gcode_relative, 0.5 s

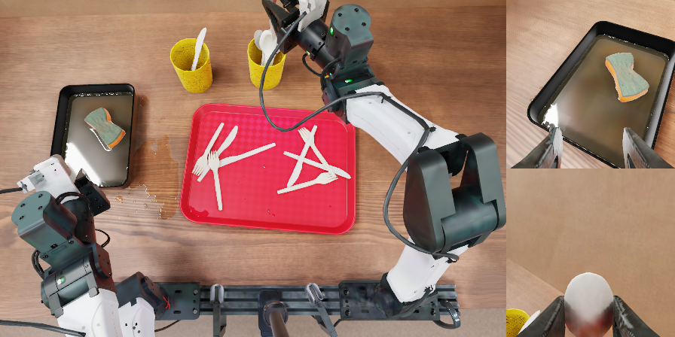R 536 -16 281, 79 61 1, 61 -79 5, 30. L 232 377 162, 76 40 -52, 47 -88 0, 41. Camera 55 30 790, 29 0 -96, -2 -100 -1

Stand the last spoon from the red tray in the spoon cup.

T1 G91 G1 X-2.5 Y-1.8 Z-54.0 A0.0 B1.2 C0.2 S0.0
T2 G91 G1 X0.0 Y0.0 Z0.0 A0.0 B0.0 C0.0 S40.8
